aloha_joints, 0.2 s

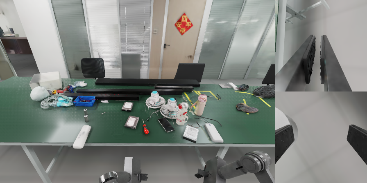R joints 118 -63 -101 -100 49 101 -38, 419 -313 98, 24 33 -91, 86 -51 4, 74. L joints -99 -98 156 -96 8 67 31, 460 -47 84, 43 -51 -74, -86 2 -51, 6. Torso joints 303. Base. Head 0 30. Camera 50 2 843, 88 -1 -48, 0 -100 1
[-1.721, -1.703, 2.725, -1.683, 0.142, 1.168, 0.541, 0.07, 2.056, -1.101, -1.761, -1.739, 0.847, 1.760, -0.662, 0.79, 0.303, 0.000, 0.000, 0.000, 0.000, 0.524]

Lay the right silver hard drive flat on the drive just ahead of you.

[-1.785, -1.796, 2.756, -1.588, 0.083, 1.208, 0.676, 0.00, 2.092, -1.110, -1.790, -1.746, 0.877, 1.832, -0.689, 0.77, 0.303, 0.000, 0.000, 0.000, 0.000, 0.524]
